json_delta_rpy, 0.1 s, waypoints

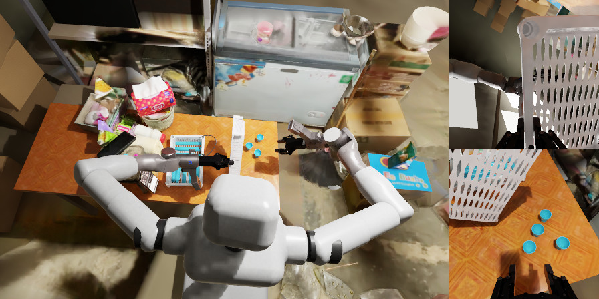R 475 -192 172, 18 72 -67, 97 -24 0, 40. L 357 22 225, 11 -99 -9, 85 14 -51, 12. Camera -125 30 1257, 46 2 -89, 7 -100 1

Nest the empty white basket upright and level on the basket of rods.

{"right": {"position": {"x": 0.6, "y": 0.5, "z": -0.2}}, "left": {"position": {"x": 2.9, "y": 4.1, "z": 6.0}, "rotation": {"roll": 4.2, "pitch": 2.1, "yaw": 2.0}, "grip": 0.00}}
